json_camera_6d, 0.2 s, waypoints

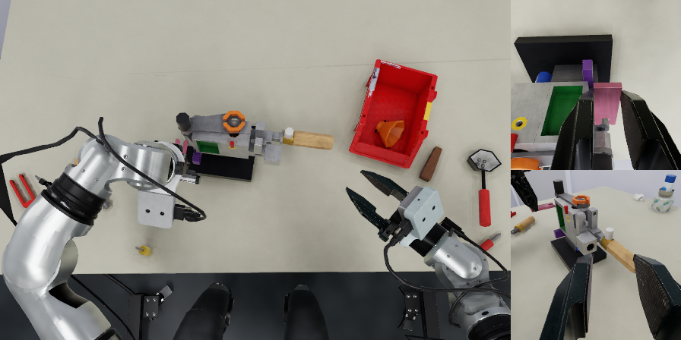R 152 21 655, -73 -62 29, 68 -71 19, 31. L -126 -7 713, 2 0 100, -99 -17 2, 19. Camera 823, 0 -26 -97
{"right": {"position": [0.152, 0.021, 0.655], "rotation": [-0.088, -0.341, -0.936, 0.680, -0.707, 0.194], "gripper": 0.031}, "left": {"position": [-0.126, -0.007, 0.713], "rotation": [-0.171, 0.985, 0.000, -0.985, -0.171, 0.021], "gripper": 0.019}}

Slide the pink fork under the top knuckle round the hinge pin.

{"right": {"position": [0.152, 0.021, 0.655], "rotation": [-0.088, -0.339, -0.937, 0.679, -0.709, 0.193], "gripper": 0.031}, "left": {"position": [-0.125, -0.009, 0.712], "rotation": [-0.172, 0.985, 0.006, -0.985, -0.172, 0.027], "gripper": 0.006}}
